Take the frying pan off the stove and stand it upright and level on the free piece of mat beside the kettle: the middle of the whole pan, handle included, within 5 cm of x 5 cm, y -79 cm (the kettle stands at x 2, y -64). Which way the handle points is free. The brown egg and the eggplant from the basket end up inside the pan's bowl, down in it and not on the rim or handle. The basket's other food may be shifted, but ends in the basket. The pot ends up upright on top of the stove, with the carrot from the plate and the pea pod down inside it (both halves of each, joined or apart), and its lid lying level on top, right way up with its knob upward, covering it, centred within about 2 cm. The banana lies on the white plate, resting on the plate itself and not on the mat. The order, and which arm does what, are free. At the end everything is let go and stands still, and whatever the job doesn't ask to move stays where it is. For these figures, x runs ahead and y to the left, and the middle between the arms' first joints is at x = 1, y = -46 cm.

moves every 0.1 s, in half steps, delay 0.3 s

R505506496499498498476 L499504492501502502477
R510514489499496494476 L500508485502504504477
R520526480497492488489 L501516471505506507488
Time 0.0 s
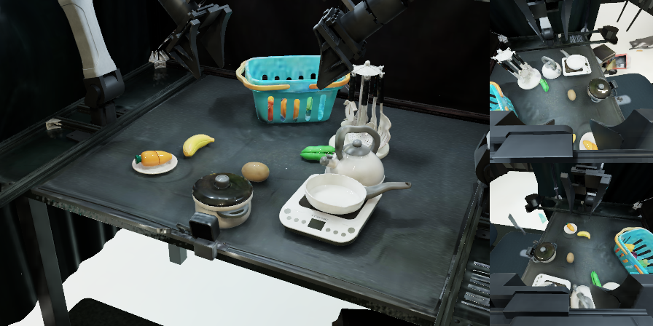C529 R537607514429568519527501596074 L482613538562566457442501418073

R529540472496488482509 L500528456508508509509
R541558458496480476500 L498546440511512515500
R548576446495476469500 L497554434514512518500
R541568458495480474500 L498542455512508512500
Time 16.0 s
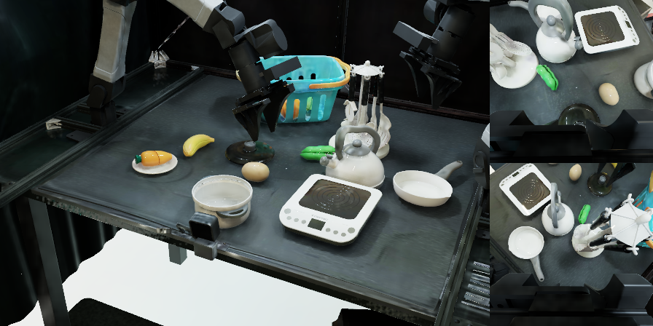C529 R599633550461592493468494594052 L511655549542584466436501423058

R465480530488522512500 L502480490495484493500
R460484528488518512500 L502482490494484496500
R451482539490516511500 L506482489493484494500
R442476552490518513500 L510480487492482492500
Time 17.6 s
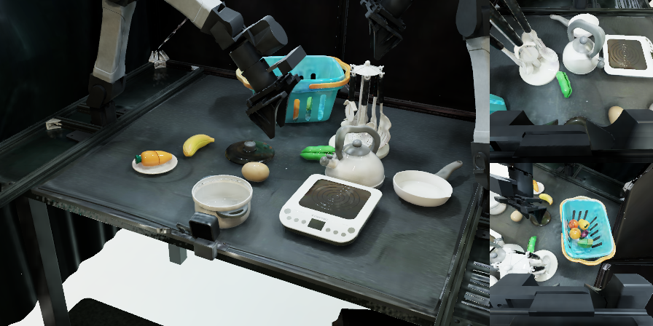C529 R575620588444582508501491600052 L518652548558579479462503408058

R431514517490508511500 L513492485494486496500
R431522513489508509500 L517488484493486494500
R426522519491510510500 L523480483492484491500
R412526528492510512500 L526478480493482488500
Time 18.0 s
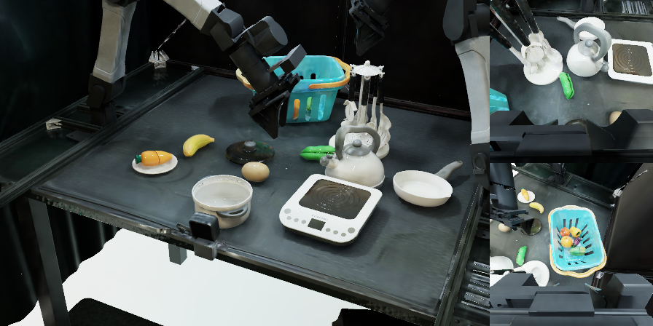C529 R566620596440579512506489599052 L519652548560578482468503405058

R432528510488508507500 L521480482493486490500
R436538508487508506500 L521482482492484492500
R435540515490508507500 L521480484492484492500
R432540519492508506500 L523480483492484491500
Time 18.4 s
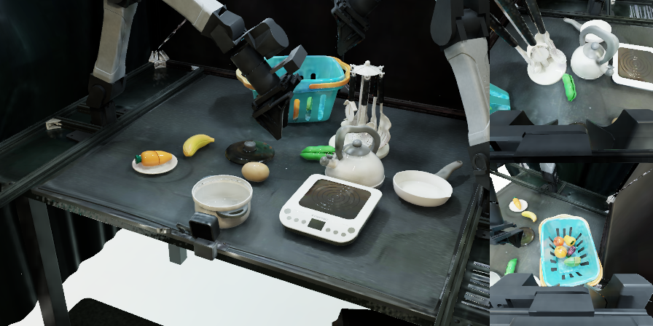C529 R556622601437576515510489599052 L520653548563577486475503403058

R445552509487506501500 L521480482492486491500
R460556504486506497500 L521482482492486492500
R473552503488506497500 L518482481494488492500
R477546501490504498500 L516482482494490492500
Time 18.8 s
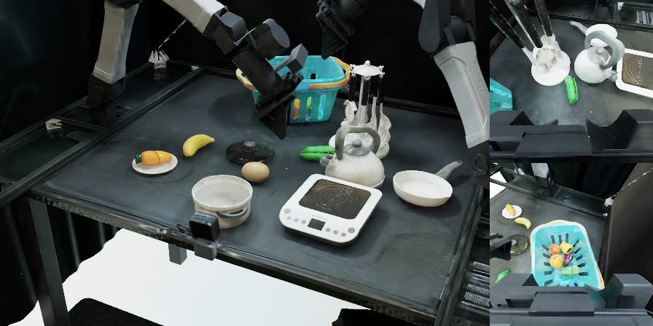C529 R547626606434574516513490599052 L522652548565576490481503402058

R479532496491502500500 L514482483495492493500
R480530494490502498500 L514482483493494494500
R480532494490500498500 L514482483493494494500
R481534491490500498500 L512484482493494494500
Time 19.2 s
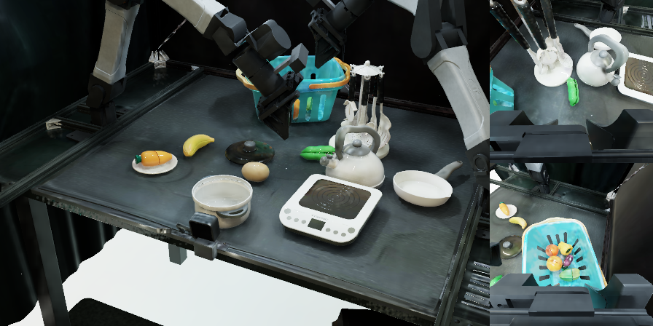C529 R545632608435575515515493599052 L523652548566575494486504401058

R484538488489500496500 L510484483493494494500
R481538486489500496500 L510486483493496494500
R482540488489500496500 L512484482493496494500
R482534488489500496500 L512484482493496494500
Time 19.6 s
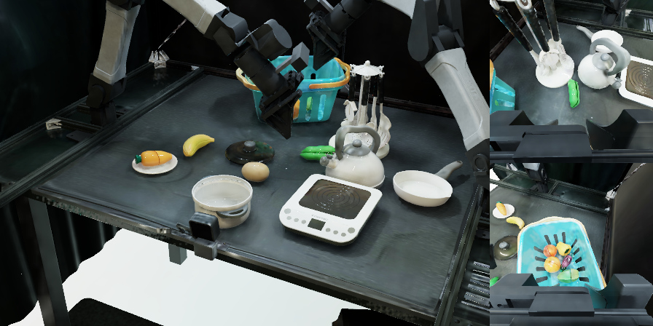C529 R544634609435575515516493599052 L524652548567574495488504401058

R484526488490500498500 L509486485495498493500
R485520487493500499500 L508490488496498495500
R485516485493500499500 L506490489
R486518484493500499500 L504492489
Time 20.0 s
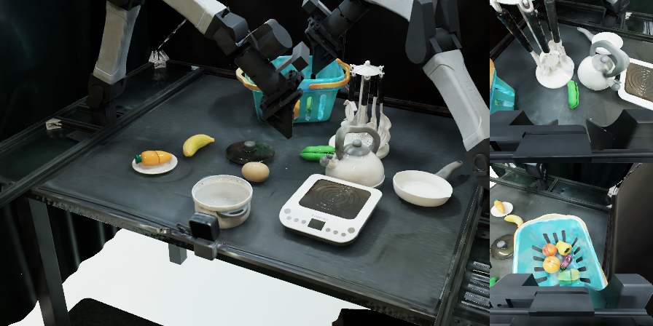C529 R544637609436576514515495599052 L525651547568573495490503401058

R486518482492500497500 L504492489
R488518483492500497500 L504494494
R493518488493502499500 L503496497
R499516494495502498500
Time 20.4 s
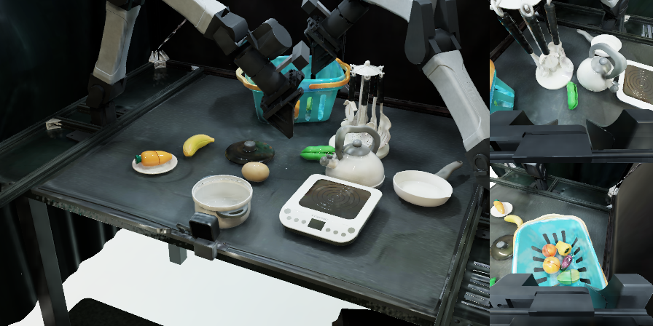C529 R543637609436576514515495599052 L525651546568573495491502400058

R505514498
R504502500
hold
hold
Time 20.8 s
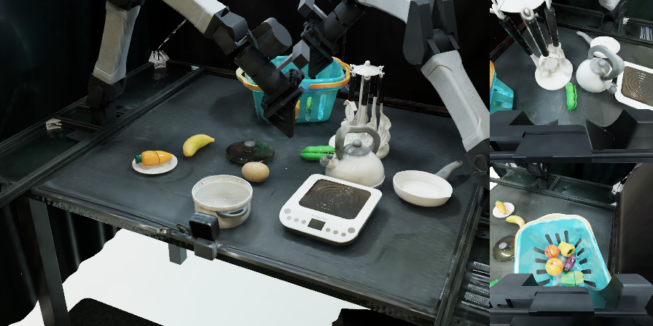C529 R541639607437577512516498599052 L526650545569572495491501400058

R502494504
R502492504
R499492503
R499494503
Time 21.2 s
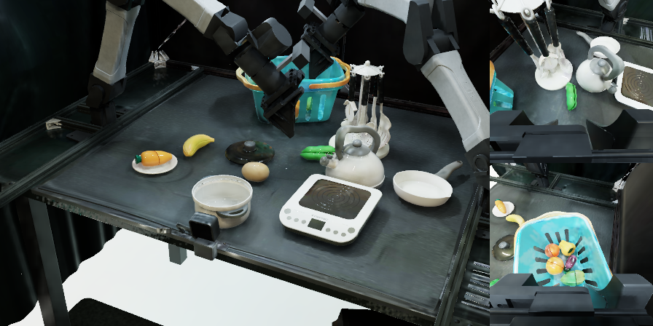C529 R542640607437577511516499599052 L526650545569572495491501400058

R499492503
R501494502
R500494500
R500494500
R500494500
R500494500
R500494500
R500494500
R489500500501500502488 L504502500
R477508503500498504488 L509504500
R459520505499498507500 L517508499
R439534505498498510500 L520512500500498500500
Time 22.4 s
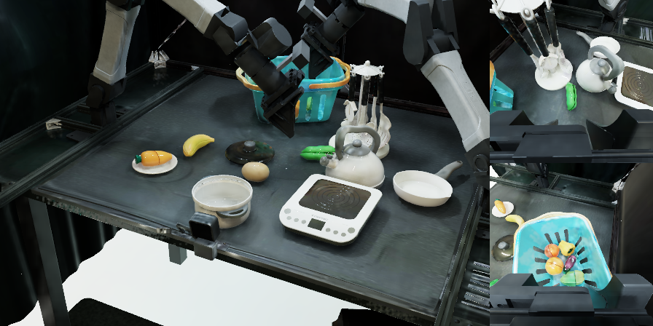C529 R541640607437577511516498599046 L526650545569572495491501400058

R423556503494498511500 L527516501501496502500
R418574497490496511500 L530518504501494502500
R439566494489498509500 L525514507
R460560493489498505500 L526518508501494502500
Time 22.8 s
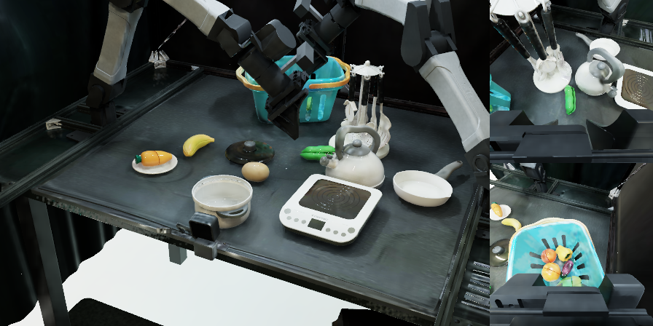C529 R538639609435575514516495599039 L528651544570572494491501400058

R477558493488500503500 L534520507501492502500
R486568493487500501500 L540528507501492502500
R490582487484498498500 L540534511499490503500
R494576481483498496500 L526528515500492504500
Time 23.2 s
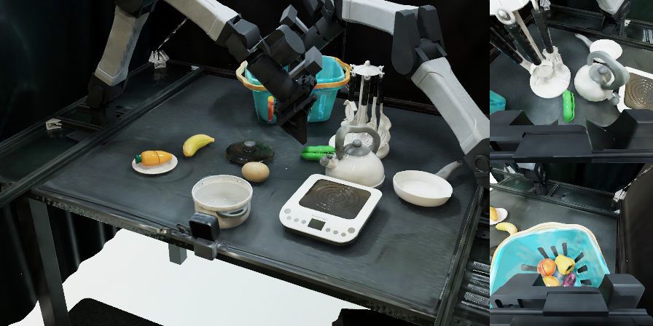C529 R528647610432572513515496599039 L533653543570571495492501400058

R494572485485498496500 L521526517499492503500
R494566485488498497500 L520522520500492500500
R494564487488498497500 L518522521500492500500
R494562487488498497500 L511526521501494502500
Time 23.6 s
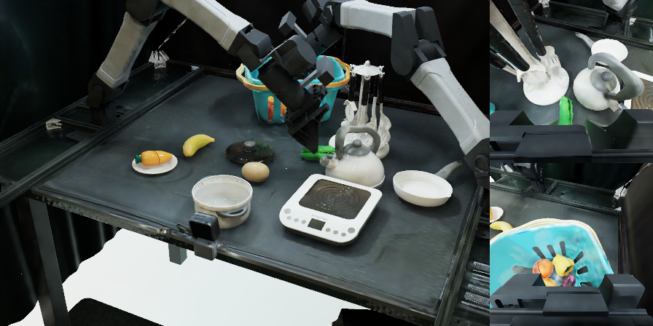C529 R527652611431571513516497599039 L539657540569572496493501400058

R494560487488498499500 L508526523499494503500
R494560487488498499500 L505524522499494503500
R495556485488498497500 L503524523500494504500
R496554486488498499500 L499530522501494506500
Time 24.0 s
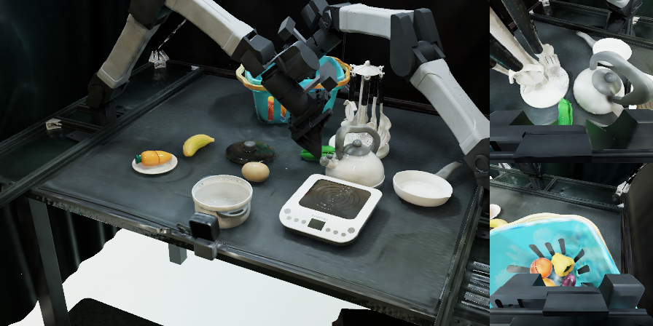C529 R527655611431572513516497599039 L541660540570571497494501400058

R497556488488498499500 L499532522500494504500
R498556486488498497500 L499528522500496504500
R498554486488498497500 L497524523502496504500
R498554486488498497500 L493526525502496505500
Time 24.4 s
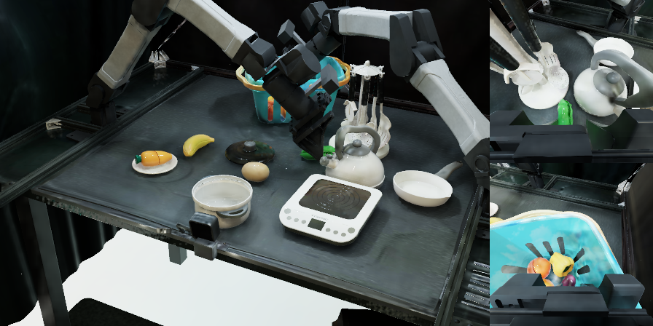C529 R527657612431572513516497599039 L541662540570571497495501400058

R498552486488498497500 L492526526503496507500
R498554486488498497500 L490528526501496508500
R498552486488498497500 L490528526501496508500
R499550487489498496500 L489526525503496507500
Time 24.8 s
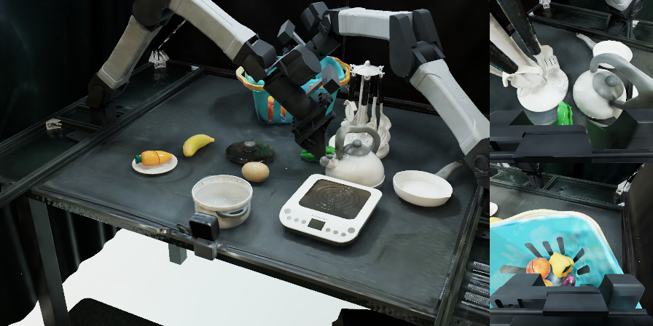C529 R527657612431571513516497599039 L543661539572570496495500400058

R501548487489498496500 L489524516503498507500
R501546488489498496500 L489516505
R501546488491498495500 L492508501
R501546488491498495500 L496502500
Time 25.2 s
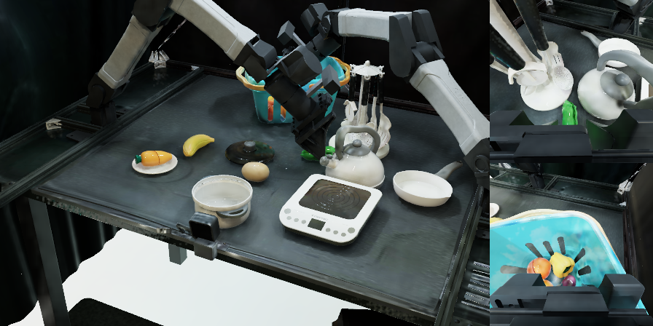C529 R526657611431571512516498599039 L542663542571571498497501400058

R501546488491498495500
R501546488491498495500
R501546488491500495491 L499498498500500500460
R501546488491500495491 L499498498499500498460
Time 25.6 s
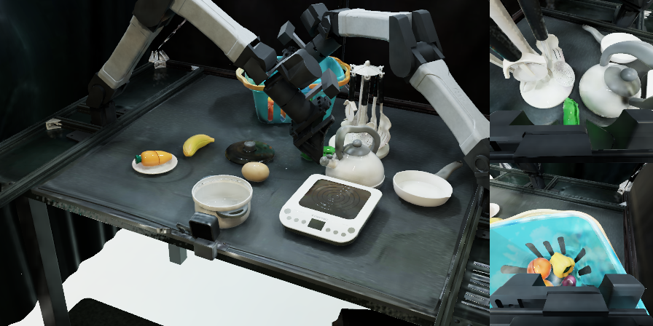C529 R526657611430571512515499599039 L541665543569572499497502400058

R502548490491500495500 L501496497499500498460
R508548492492500492500 L499498498497500499476
R507546490492500492500 L499498498498500501477
R507546490492500492500 L499498498498500501477
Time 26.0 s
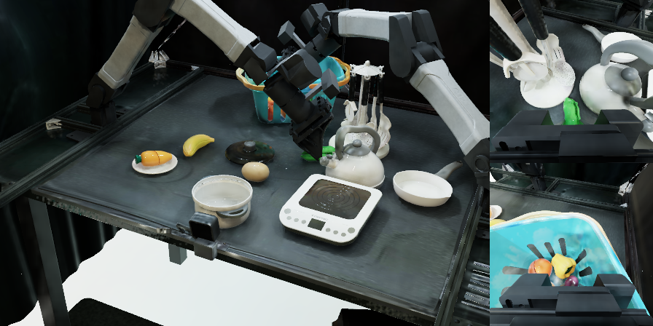C529 R526657611429570511515499599029 L541665543569572499497502400025

R508544492492500492500 L501496497
R508544492492500492500
R508544492492500492500 L501496497
R508544492492500492500
R508544492492500492500
R508544492492500492500
R506544493492500492500
R508544492492500492500
R508544492492500492500
R508544492492500492500 L502496499
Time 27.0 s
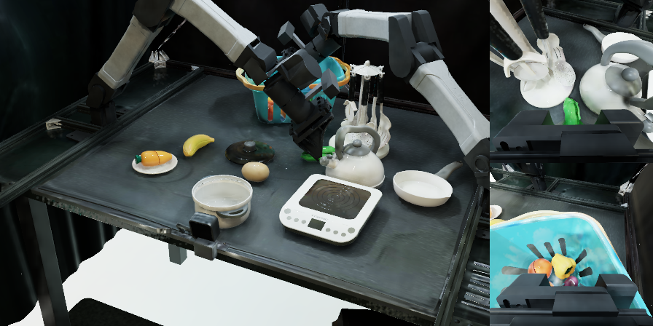C529 R525658611429570511515500599031 L541665543569572499497502400024

R508544492494500492500 L502496499
R508544492494500492500 L502496499
R508544492492500492500 L502496499
R508544492492500492500 L502496499
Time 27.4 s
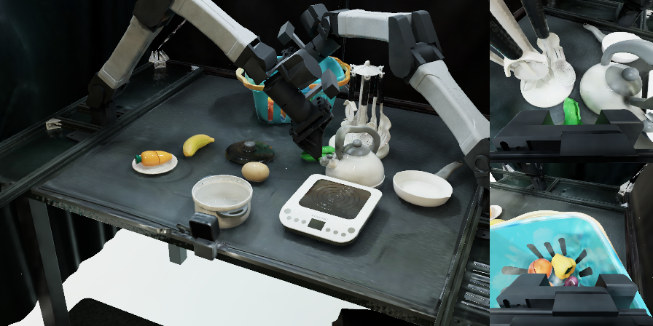C529 R525658611429570511515500599031 L541665543569573499498502400024

R508544492494500492500 L502496499
R508544492494500492500
R508544492492500492500 L502496499
R508544492492502492500
R508544492494500492500
R508544492494500492500 L502496499
R508544492494500492500
R508544492492502492500
R508544492492502492500
R508544492494500492500
R508544492494500492470
R508544492494500492470
R509548492493502490484
R514550496495504489500
R514548496495504489500
R515548495495504489500
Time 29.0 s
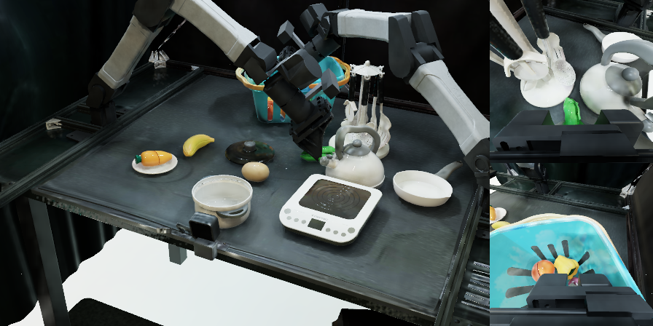C529 R524657610428568509513501599000 L541665543569573499498502400024

R515546495495502489500
R515546495494504487500
R515546495494504487500
R516546497495504489500
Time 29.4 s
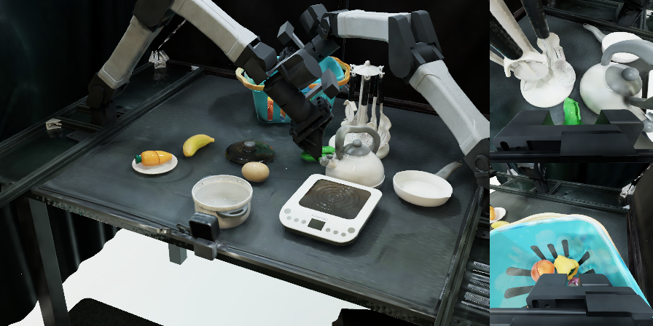C529 R524657610428568509513501599000 L541665543569573499498502400024

R516546497495504489500
R515546495494504487500
R516546497494504487500
R516546497495504489500
R510520498495504489540
R503498497494504487540
R505496498495504489533
R505492507504504494511
R509494505
R507490501
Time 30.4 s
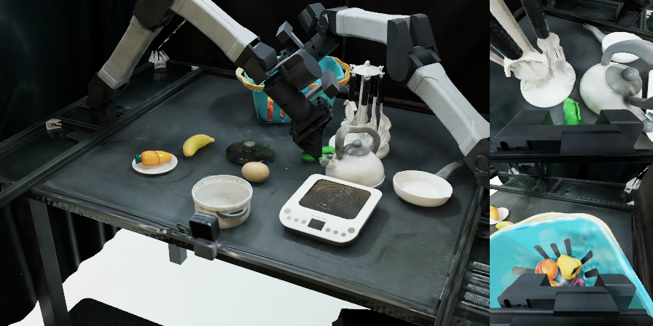C529 R524657609430571507513504599036 L541665543569573499498502400024

R505486502
R505486502
R503484503
R503484503
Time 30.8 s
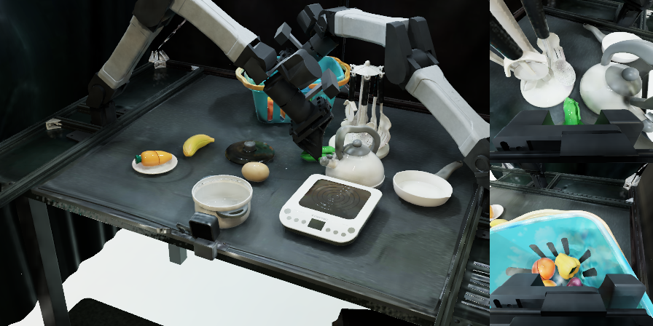C529 R525658609432573508515503599041 L541665543569573499498502400024

R503484503
R501484502
R501484502
R501482502
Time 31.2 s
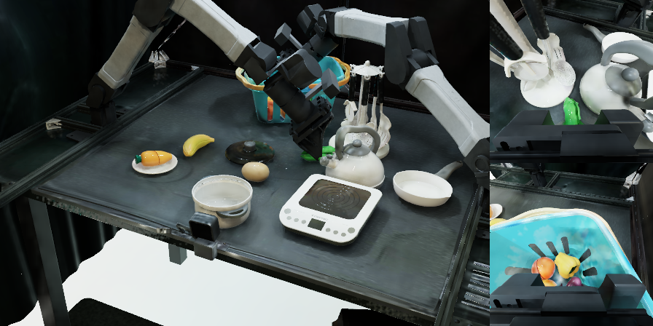C529 R525658609432573508515503599041 L541665543569573499498502400024

R499482503
R498482501
R498482501
R496482502
R496484502
R496484502
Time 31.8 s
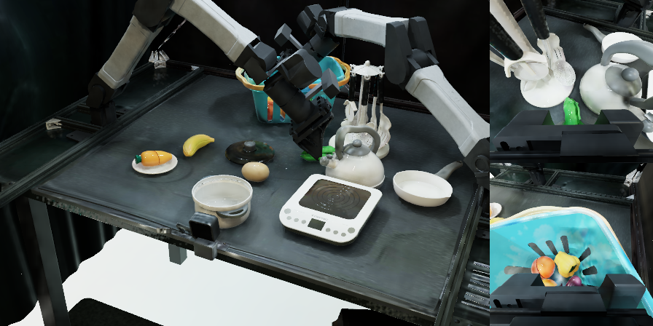C529 R526659609433574508515503599041 L541665543569573499498502400024

R496484502
R497484503
R497484503
R497484503
R496486502
R496488502
R498492501
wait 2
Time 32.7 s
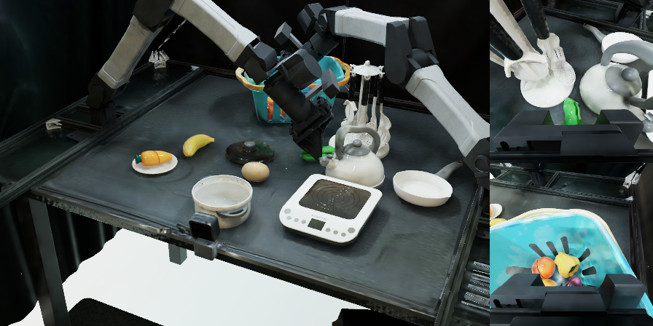C529 R526658609433573508515503599041 L541665543569573499498502400024

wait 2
R500506500
R500508500
R500514500
R503526497
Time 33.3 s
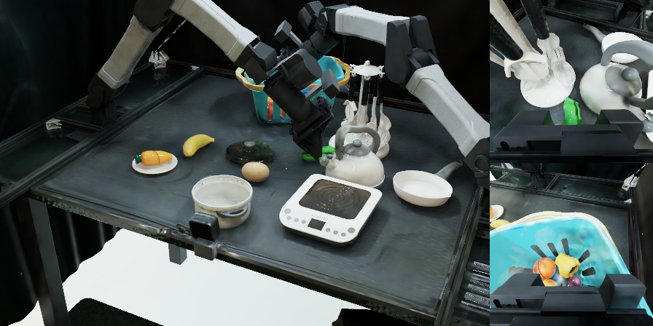C529 R525656609432573509515502599041 L541665543569573499498502400024

R505538496
R506544493494500496500
R505542491494500496500
R505540491494500496500
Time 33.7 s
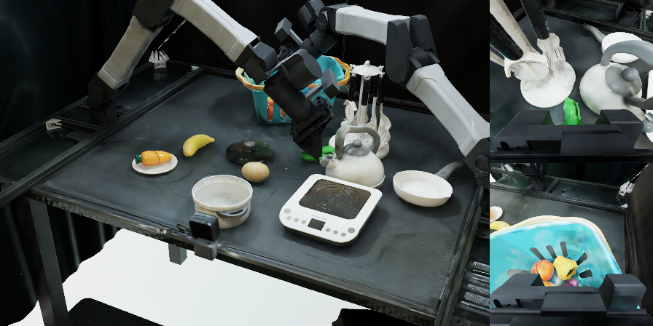C529 R524655611431571511515500599041 L541665543569573499498502400024

R508538492494500496500
R508534492494500496500
R507536495494500496500
R507540495494500496500
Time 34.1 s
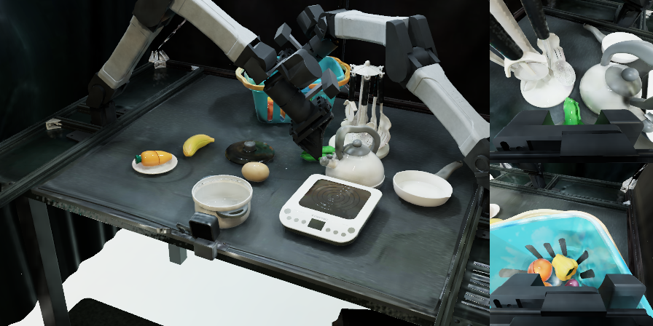C529 R524659611431571510515500599041 L541665543569573499498502400024

R506538493494500496500
R506540493493500494500
R507540490493500494500
R508540492493500494500
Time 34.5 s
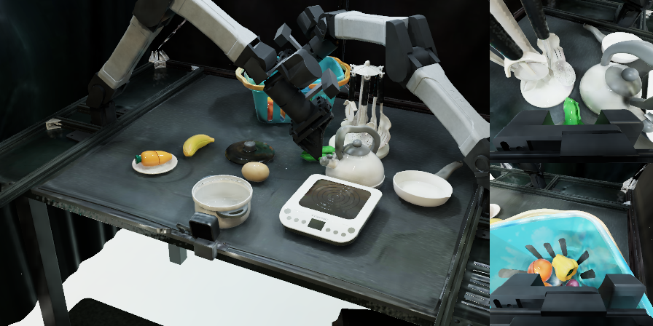C529 R524659611430571510515500599041 L541665543569573499498502400024

R508540492493500494500
R508540492493500494500
R507540490493500494500
R506536493493500494500
R506532493496500495500
R507528495496500495500
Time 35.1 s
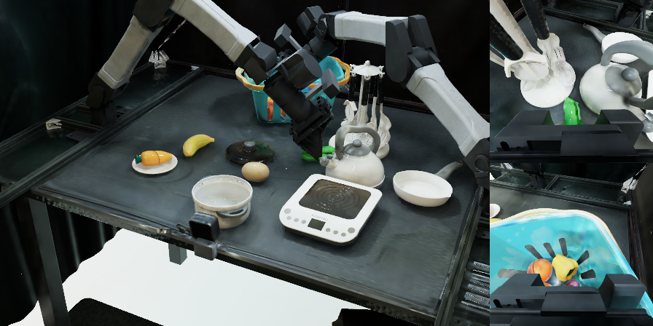C529 R524659611430571510514500599041 L541665543569572499498502400024

R506528493496500495500
R506526493496500495500
R507526495496500495500
R507526495496500495493
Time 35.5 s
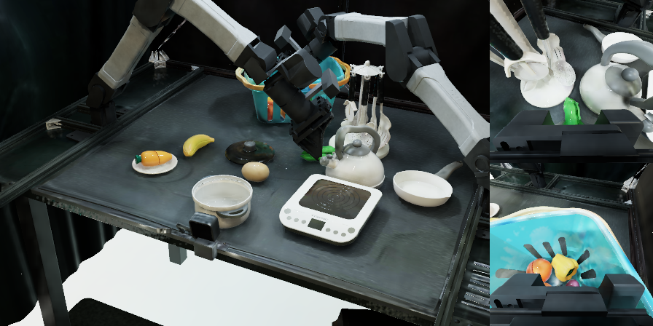C529 R524660611430571510514500599040 L541665543569572499498501400024

R507526495496500495493
R507524495496500495500
R507522495496500495500
R505522496496500495500
R505522496496500495500
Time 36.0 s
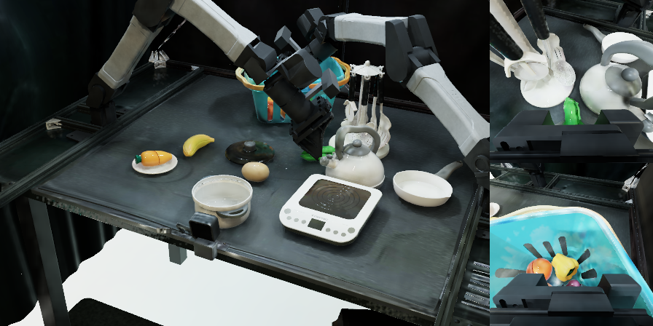C529 R524660610430571510514501599035 L541665543569572499498501400024

R504520498
R504518500
R503518501
R502518499
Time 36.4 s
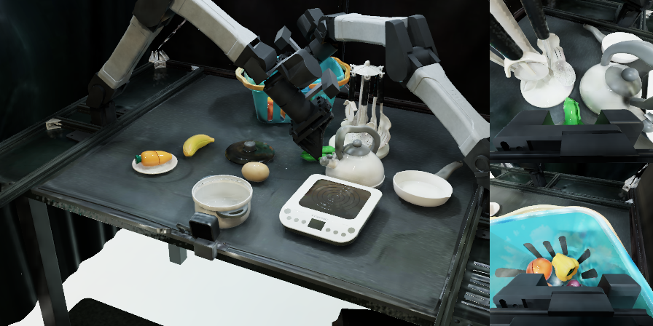C529 R524661610430571509514501599034 L541665543569572499498501400024

R502518499
R503518501
R504518500
R503518501
R502518499497502497466
R502518499497502497466
R504518498497502497471
R504518500497502497473
R504518498497502497473
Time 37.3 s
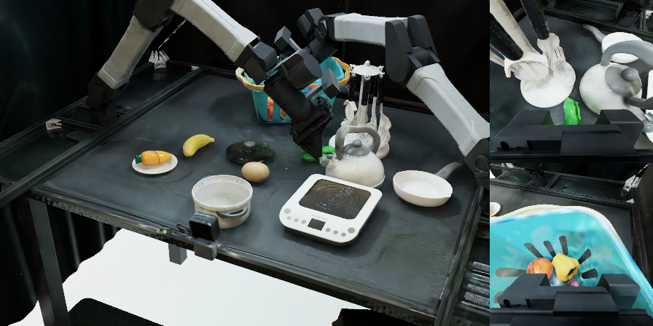C529 R524661610430571509514501599029 L541665543569572499498501400024

R504518498497502497473
R504518498
R504518498
R504518498
R504518498
R504518498
R503518497
R503518497
R503518497
R500502504499502498490 L509484496498500496490
R496488511504502500490 L518466492499500492490
R493482514 L518460492499500492490
R495480513 L511464495498500495490
R496474515 L499466498
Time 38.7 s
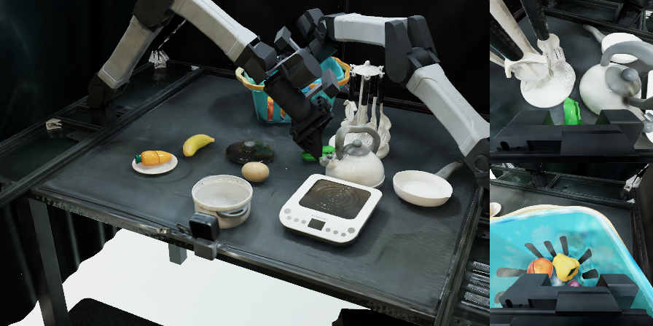C529 R524661610430571508513502599028 L542664543569572499498501400024

R494466516505502502490 L492464497499504498490
R495452513508502503490 L481460495499508498490
R495440513509502505490 L468460492499514498490
R500416504512502508490 L449472489503518501490
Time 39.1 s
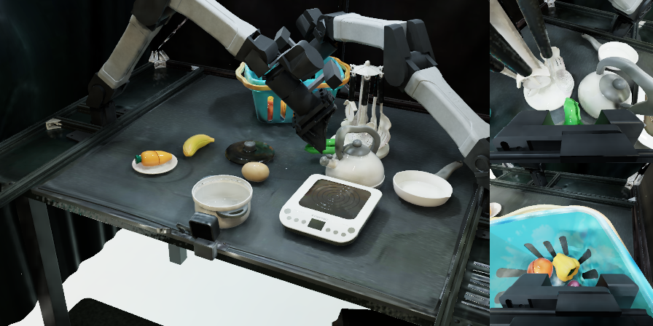C529 R524661610431572507513503599028 L543660542571571499498501400024

R501392502516502511490 L430494489505524507490
R505364496519500514490 L425516478507526510490
R508338492522500516490 L426526467507526510490
R496340502524500520490 L446528471504520509490
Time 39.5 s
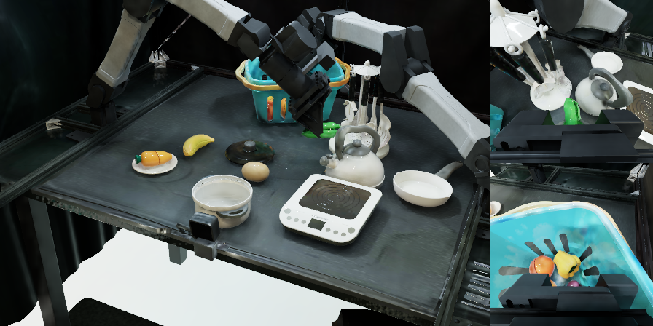C529 R526661609433574506514505599027 L540649542573568494493499400024

R488348512527498521490 L465526485503512507490
R488354512525498522490 L473524492503510507490
R496342502527498523490 L461524486505512507490
R496344502527498521490 L462524488505512507490
